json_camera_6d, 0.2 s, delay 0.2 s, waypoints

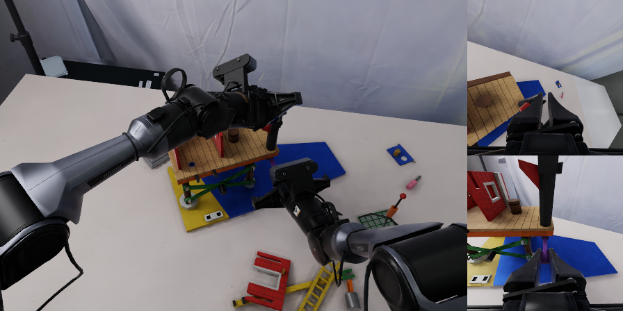R 95 39 777, -30 -47 83, 95 -26 19, 13. L 83 -88 682, 60 -11 80, 78 -17 -60, 9. Camera 734, 0 -61 -79
{"right": {"position": [0.095, 0.039, 0.777], "rotation": [-0.126, -0.843, -0.522, 0.947, -0.260, 0.191], "gripper": 0.013}, "left": {"position": [0.083, -0.088, 0.682], "rotation": [-0.199, -0.980, 0.019, 0.778, -0.169, -0.605], "gripper": 0.009}}

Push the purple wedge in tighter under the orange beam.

{"right": {"position": [0.095, 0.033, 0.776], "rotation": [-0.159, -0.892, -0.423, 0.946, -0.260, 0.193], "gripper": 0.000}, "left": {"position": [0.080, -0.090, 0.688], "rotation": [-0.204, -0.979, 0.018, 0.783, -0.174, -0.597], "gripper": 0.009}}
